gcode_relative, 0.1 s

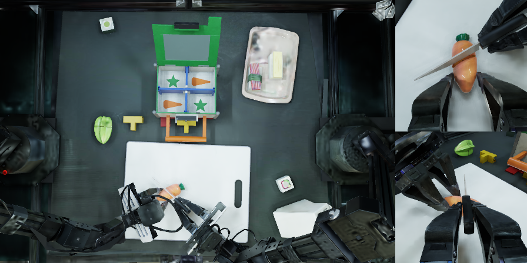R -144 24 63, 64 74 -22, 76 -65 1, 10. L -133 74 30, 30 -62 -72, -91 -42 -1, 28. Camera -4 -6 856, 7 -2 -100, 0 -100 2

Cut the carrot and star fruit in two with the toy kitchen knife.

T1 G91 G1 X0.3 Y-0.5 Z-2.2 A0.0 B0.0 C0.0 S0.0
T2 G91 G1 X0.0 Y0.0 Z0.0 A0.0 B0.0 C0.0 S16.2
